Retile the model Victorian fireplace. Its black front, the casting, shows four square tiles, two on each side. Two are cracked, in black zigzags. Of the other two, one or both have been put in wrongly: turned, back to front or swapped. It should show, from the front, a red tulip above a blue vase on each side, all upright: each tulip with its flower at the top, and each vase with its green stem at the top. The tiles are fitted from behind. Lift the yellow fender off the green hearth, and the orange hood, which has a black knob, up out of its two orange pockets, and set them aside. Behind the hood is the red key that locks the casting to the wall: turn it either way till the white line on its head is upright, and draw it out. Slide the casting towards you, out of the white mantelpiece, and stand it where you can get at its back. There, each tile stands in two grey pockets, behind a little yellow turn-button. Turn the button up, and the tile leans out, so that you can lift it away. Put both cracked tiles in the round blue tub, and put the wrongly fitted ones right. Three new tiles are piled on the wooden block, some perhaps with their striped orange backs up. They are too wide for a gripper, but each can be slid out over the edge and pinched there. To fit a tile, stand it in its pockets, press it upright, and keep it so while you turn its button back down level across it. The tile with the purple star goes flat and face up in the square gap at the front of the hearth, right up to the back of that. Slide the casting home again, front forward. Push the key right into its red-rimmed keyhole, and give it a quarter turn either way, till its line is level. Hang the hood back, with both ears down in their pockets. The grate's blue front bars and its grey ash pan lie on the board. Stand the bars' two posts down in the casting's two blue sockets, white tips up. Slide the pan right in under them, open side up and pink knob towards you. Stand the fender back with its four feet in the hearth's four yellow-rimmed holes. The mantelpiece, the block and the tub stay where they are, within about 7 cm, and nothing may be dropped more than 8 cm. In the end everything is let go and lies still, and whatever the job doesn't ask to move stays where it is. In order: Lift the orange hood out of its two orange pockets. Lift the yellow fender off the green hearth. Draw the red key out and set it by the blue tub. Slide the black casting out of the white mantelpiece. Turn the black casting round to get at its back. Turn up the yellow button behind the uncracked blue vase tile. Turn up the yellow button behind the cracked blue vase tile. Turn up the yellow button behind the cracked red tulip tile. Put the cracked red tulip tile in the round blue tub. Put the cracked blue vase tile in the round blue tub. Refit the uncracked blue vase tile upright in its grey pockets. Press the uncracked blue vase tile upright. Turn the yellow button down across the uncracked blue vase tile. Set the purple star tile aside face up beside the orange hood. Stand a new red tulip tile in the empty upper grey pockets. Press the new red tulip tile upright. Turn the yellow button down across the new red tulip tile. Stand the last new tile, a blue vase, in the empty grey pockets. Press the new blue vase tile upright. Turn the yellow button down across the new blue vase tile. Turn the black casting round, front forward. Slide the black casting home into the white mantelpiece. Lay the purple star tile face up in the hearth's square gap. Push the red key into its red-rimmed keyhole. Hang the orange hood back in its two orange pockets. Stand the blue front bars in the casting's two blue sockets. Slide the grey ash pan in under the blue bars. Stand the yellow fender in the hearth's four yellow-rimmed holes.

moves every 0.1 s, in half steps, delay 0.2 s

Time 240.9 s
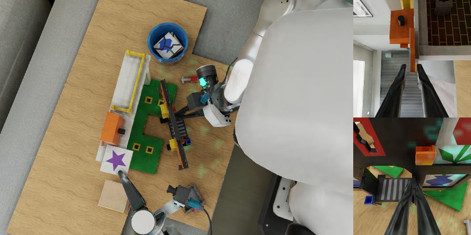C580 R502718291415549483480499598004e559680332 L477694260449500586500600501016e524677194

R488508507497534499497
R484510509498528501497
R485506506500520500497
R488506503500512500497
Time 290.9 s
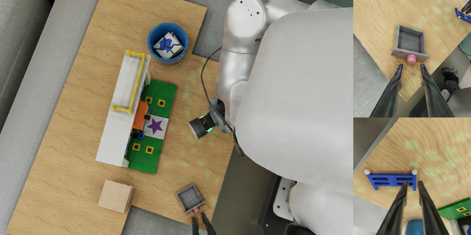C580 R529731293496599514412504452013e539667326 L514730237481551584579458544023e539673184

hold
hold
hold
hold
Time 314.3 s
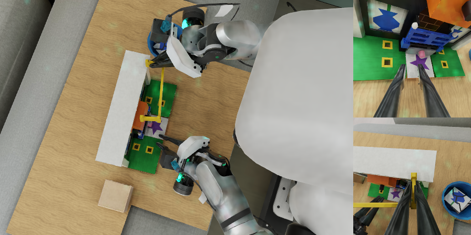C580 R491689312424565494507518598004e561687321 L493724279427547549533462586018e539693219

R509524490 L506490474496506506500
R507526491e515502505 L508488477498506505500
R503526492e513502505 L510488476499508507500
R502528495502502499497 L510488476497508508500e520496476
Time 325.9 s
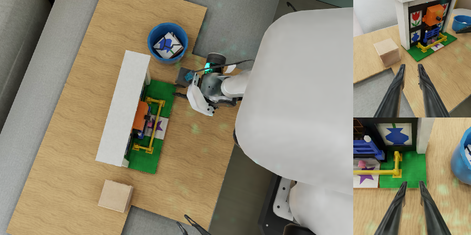C580 R502724308427566518525501597016e576693309 L505702237437526574576499565018e546662177

done
